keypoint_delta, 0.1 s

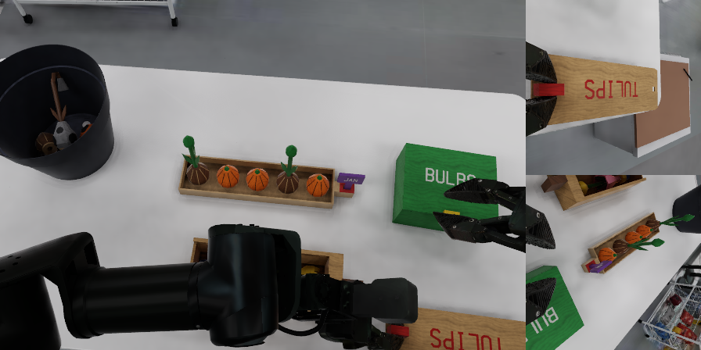R 280 665 266, -59 69 42, 58 0 82, 36. L 213 771 93, 69 72 -10, -13 -1 -99, 14. Camera 831, 0 90 43, 100 0 0

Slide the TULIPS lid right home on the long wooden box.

R500500500498499497503499504 L487454509504500515500499487
